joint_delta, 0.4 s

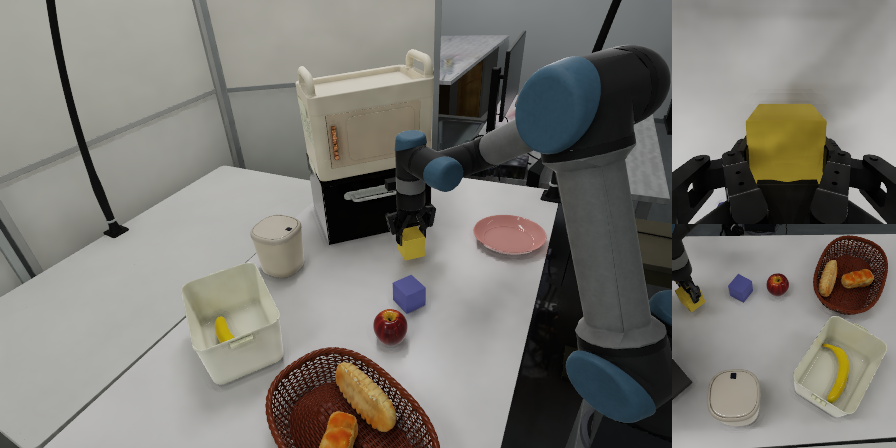R joints -211 -65 101 -125 -90 12, 579 -196 88, 0 0 -100, -69 -72 0, 53. Camera 170 690 758, 51 -68 -53, -83 -55 -10

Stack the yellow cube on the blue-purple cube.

R610356617526500483460
